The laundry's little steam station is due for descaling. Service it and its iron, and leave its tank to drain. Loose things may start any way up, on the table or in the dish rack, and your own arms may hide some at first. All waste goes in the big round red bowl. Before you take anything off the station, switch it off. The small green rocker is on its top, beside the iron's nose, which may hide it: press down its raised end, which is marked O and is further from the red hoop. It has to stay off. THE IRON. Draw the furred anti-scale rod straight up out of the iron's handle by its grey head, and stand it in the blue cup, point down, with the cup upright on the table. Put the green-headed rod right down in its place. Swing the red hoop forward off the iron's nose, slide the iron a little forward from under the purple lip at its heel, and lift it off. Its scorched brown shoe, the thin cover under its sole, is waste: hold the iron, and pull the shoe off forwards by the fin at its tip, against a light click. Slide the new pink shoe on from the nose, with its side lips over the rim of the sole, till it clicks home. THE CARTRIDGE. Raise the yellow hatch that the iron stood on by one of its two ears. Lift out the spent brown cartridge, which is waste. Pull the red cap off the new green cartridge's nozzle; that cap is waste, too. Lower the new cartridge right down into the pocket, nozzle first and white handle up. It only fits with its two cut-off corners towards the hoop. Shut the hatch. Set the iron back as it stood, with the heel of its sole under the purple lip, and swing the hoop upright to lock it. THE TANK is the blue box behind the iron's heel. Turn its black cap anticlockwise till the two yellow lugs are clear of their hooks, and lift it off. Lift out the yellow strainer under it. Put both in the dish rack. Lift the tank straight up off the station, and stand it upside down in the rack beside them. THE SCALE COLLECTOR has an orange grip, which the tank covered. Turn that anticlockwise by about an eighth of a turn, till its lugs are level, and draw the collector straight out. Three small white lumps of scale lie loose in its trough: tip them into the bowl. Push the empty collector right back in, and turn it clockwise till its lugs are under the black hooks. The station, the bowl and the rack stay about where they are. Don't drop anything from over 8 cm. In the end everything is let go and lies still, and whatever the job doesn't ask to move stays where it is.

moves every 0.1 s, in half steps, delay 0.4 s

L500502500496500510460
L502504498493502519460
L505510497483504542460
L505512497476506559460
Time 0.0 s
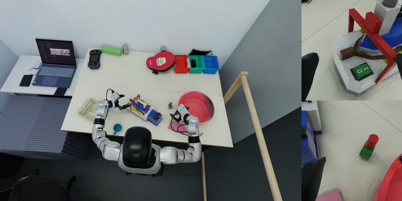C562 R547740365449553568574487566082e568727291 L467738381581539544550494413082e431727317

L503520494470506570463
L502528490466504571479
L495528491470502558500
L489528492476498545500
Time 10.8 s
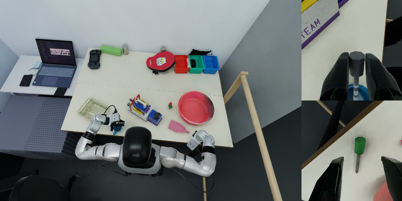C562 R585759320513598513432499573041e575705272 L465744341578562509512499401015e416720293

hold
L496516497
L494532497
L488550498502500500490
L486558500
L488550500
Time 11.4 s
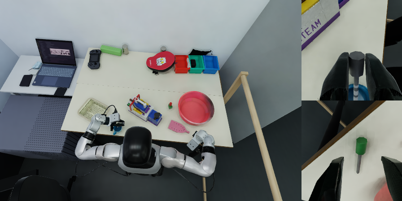C562 R585759320513598513432500573041e575705272 L465744341578562509512500401015e416720293

L492540501
L494524499
L498514498e498496500
L498506498
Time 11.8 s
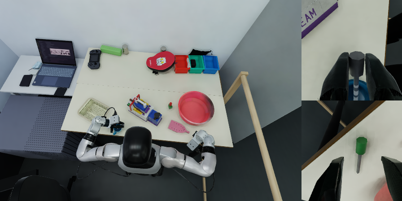C562 R585759320513598513432500573041e575705272 L463751341579561510512501401015e417722291

L500504498
hold
hold
hold
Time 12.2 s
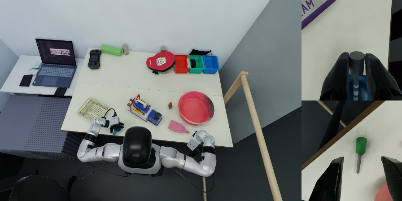C562 R585759320513598513432500573041e575705272 L462755341578562510511501401015e418724291

hold
hold
hold
R503514505500506500500 L500500500500500498516
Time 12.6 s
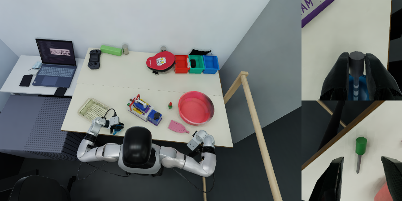C562 R585759320513598513432499573041e575705272 L462755340578562509511501401015e417723291

R505524507500510498500 L500500500500500498516
R509542508498510498500 L500498500500500500512
R510552504498508498500
R510550500496506497500 L492492499
R509546493 L482484497
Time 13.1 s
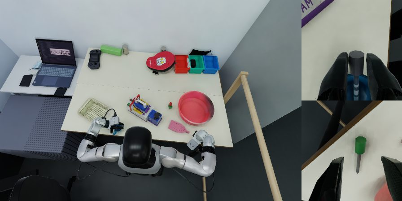C562 R585760321513598514433499574041e575705272 L462755340578561509512501401023e417723291

R507528495496500497464 L474478498
R503516494498500500464 L472476499
R501506496498498500478 L482484501e490478498
R500504498500498500491 L489490502e494482501
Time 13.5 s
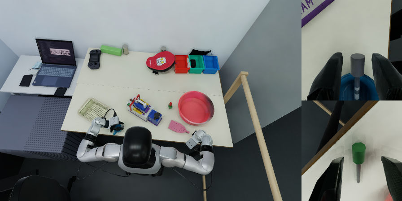C562 R586767323514598513437498578041e575709274 L462755340578561509512500401030e417723291

R498504498500498500491 L498496502
R500504498498498500492
R500504498
R498504498
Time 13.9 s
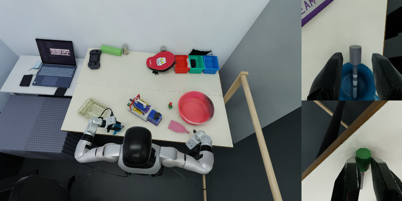C562 R587769323515598513437499578015e574710275 L458751340578562509511500401030e416720290

R498504498
R498504498
R498504498
R498504498
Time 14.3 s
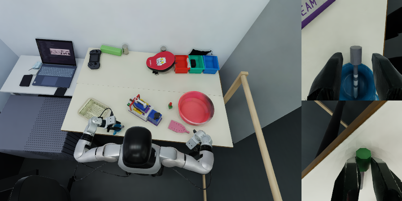C562 R587769323515598513437500577015e575710275 L458751340579561509511501401030e415719290

R498502498
R498504498
R498504498
R498484498 L505484507500496498500
R496464497 L510468512500494498500
R491430503507504507490 L522432526501488494500
R487404518518508513490 L532402540503482492500
R470390544539520531490 L544382554504476488500
R457390564555528546490 L549378561502470486500
R447386585563534557490 L552390563501466484500
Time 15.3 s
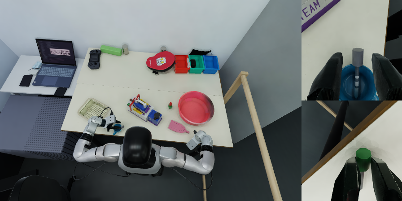C562 R587767321515598510437501578015e575708274 L459748341579561511514500401030e415717291

R445386586563538563490 L553412561496464485500
R443386588558538568490 L542448552496470489500
R441384589555538572490 L534480540491476492500
R439382589548536577490 L514502523492486497500
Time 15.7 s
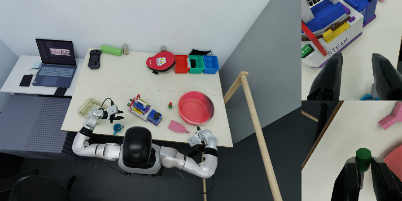C562 R583751326499596529451474583015e574705270 L466727352580554526528504404030e415712299

R437382587543534580490 L504502511496494499500
R433386586535530585490 L497502506
R427392585528526586490 L499498504
R411404585516522590490 L499496504
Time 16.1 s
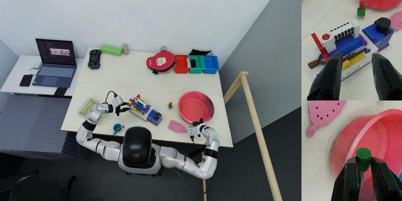C562 R574733341476575561488435575015e574707270 L474717360578549538543502410030e418710310

R401416583507516592490 L499496504
R384438576493508588490 L499496504
R375460570484502583490
R362488560472492568490
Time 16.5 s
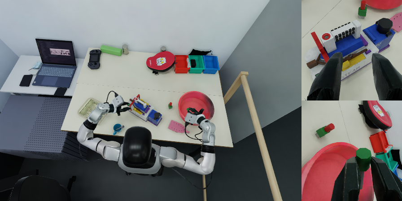C562 R562713357459542581537426557015e575708276 L475717361578550538544500410030e418710311

R356508551466486559490
R349530540460480544490
R347534529462476532490
R351534520467474517490
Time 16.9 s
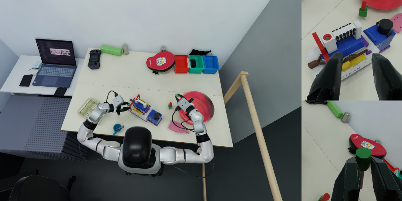C562 R541698371447515583570452553015e575705290 L475717361578550538544500410030e418710311

R350536512468472511490
R361538507473474502490
R368546502478474498490
R404534504487480496490
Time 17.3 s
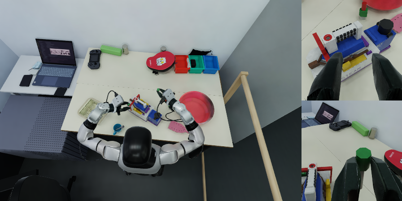C562 R513699378432514572571484569014e568709310 L475717361578550539544501410030e418710311

R432526507493486495490
R469506505501494496490
R482492501504496499490
R494480499508498501490
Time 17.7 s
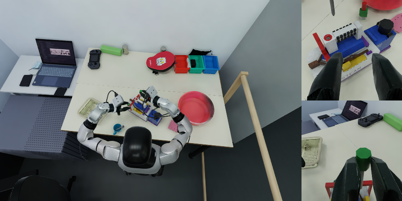C562 R488708379421523557558500581014e556712324 L475717361578550539544501410030e418710311

R494478499508498503490
R492476497508496503490
R492478497506496503490
R492480497506496501490
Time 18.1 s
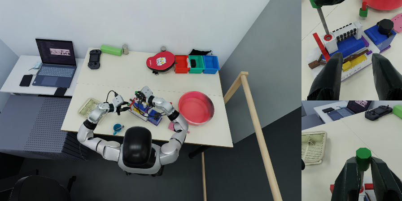C562 R483712380420527553556501583014e551712327 L475717361578550539544501410030e418710311

R496486499
R498492500
R498496500
hold
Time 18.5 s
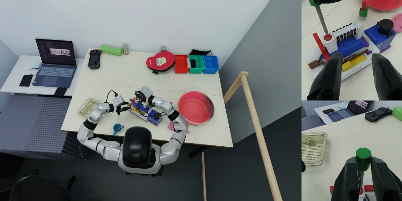C562 R483711380419526553555500584014e551712327 L475717361578550539544501410030e418710311

hold
hold
hold
R498508498498500498490
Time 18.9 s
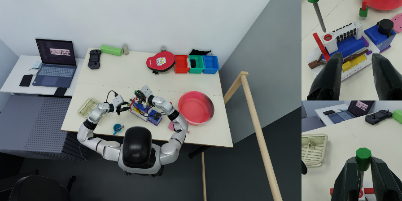C562 R482710380419525553554499584014e551712327 L475717361578550539544501410030e418710311

R497516495497502495490
R497522495
R499530496
R500534498
R502532500
R500528500
R500528500
R498520498
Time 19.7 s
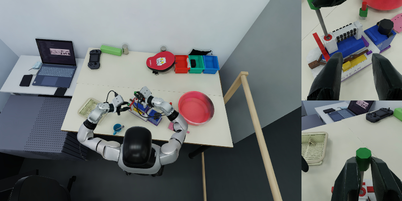C562 R482713379420527553555499584014e550713327 L475717361578550539544501410030e418710311

R498514498
R500510498
R500510498
R500508498
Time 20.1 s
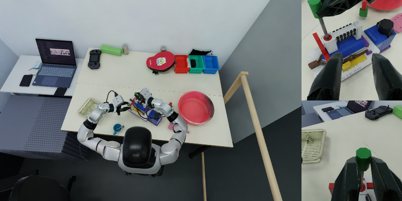C562 R482716380420527554555499583014e551715326 L475717361578550539544501410030e418710311

R498508498
R498508498
R500506498
hold
hold
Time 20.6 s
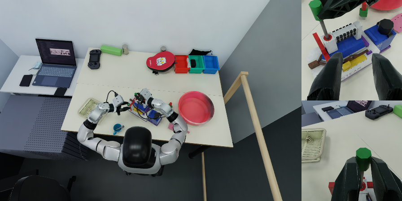C562 R482717380420527554555499583014e551715326 L475717361578550539544501410030e418710311

hold
R500516500
R500532500
R500548502
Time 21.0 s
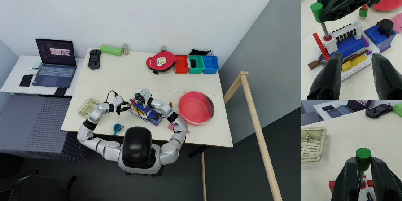C562 R482717379420527553555499583014e551716326 L475717361578550539544501410030e418710311

R500552502
R500544502
R500532502
R500516502
R500506502
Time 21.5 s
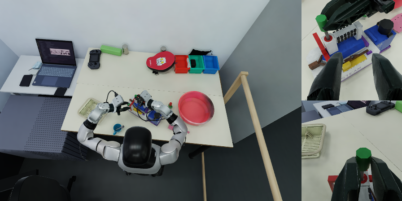C562 R482723379420527553555500583014e551719324 L475717361578550539544501410030e418710311

hold
hold
R502500502500500500520 L500518502497500504470
R502500500500500500520 L499536506495500507470
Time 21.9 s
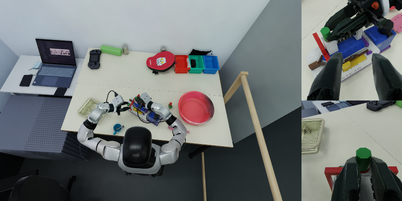C562 R482728379420527553555499583014e550722323 L475717361578550539544501410030e418710311

R502500500500500500514 L500572514491498517484
L499598518488498522500
R520494489 L499594516488500522500
R538488478500500498500 L497572516493500519500
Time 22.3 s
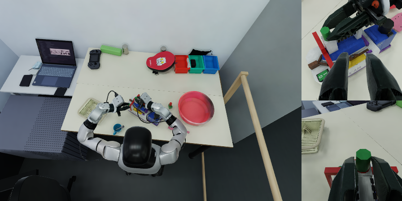C562 R482728379420527553555499584025e550722323 L475718361577551538544500410008e419711311

R570486455490500484514 L496538510496500510500
R585486437478498472514 L500518502
R581494438476498472508 L500502500
R560496445478496476500
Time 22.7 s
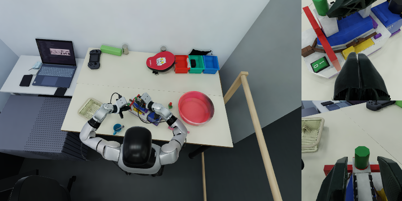C562 R484729379420528554555498583032e552721322 L474733364571561535545499411000e420713313

R528496468487496490500
R511498484493498495500
R501498496
hold
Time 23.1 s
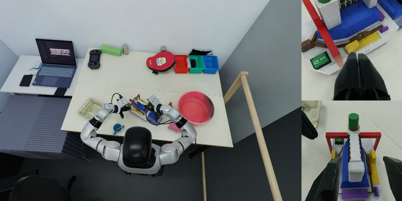C562 R499727370426545551556497583046e562714317 L474736365569564535546499411000e421714314

hold
hold
hold
hold
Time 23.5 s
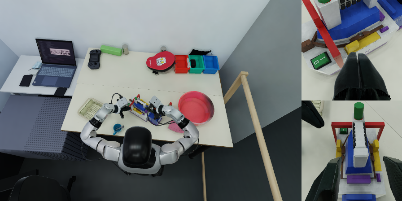C562 R501727367427550548554498584046e564712315 L474736365569564535546499411000e421714314

hold
hold
R495486503 L513510508502500502500
R491472505 L526520516
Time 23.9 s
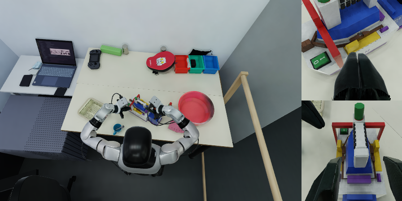C562 R501727367427549547554499584046e564712316 L474736365569564535545499411000e421714314

R477492514 L537532524
R468522519 L532540528
R473542518 L514528525502498500500
R487544516 L494510523505500495500
R496530510 L471496526508500487500
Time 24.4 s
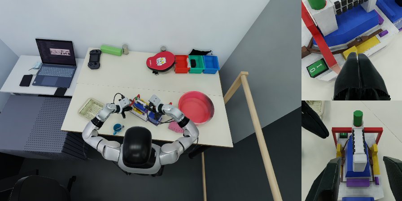C562 R500724368427549548554498584046e563711317 L478738366570563534544500410000e423716315

R497518504 L459492530511500480500
R498506500 L447492538517498472500
R498506498 L444494541522498467500
R498504498 L444504545524498465500
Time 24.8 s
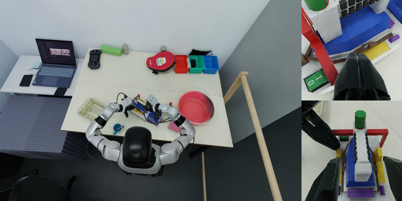C562 R496730371427549548555500584046e560714320 L480742370572561534543499410000e425719317

L444512543524498465500
L449526536522498467500
L453536529519498471500
L466536519514498476500
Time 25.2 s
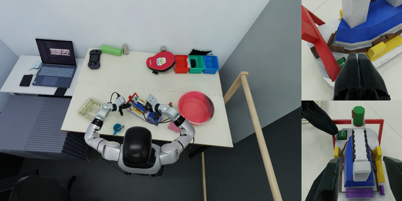C562 R496730371427549548555499584046e560714319 L472743375580546538544498410000e424722314

L475530514513498484500
L485518506507500493500
L494510501
hold
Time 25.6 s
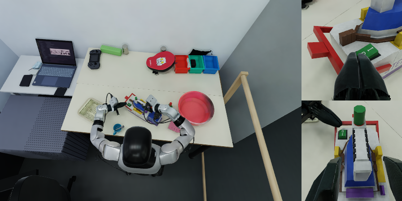C562 R496730371427550548555499584046e560714319 L465748381587524543545499411000e430728315

L506498501
L506498501
L506498501
L504498501
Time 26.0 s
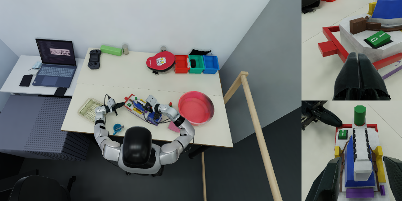C562 R496730371427549548554499584046e560714319 L461751382587518546546501411000e434729319

L504498501
hold
hold
hold
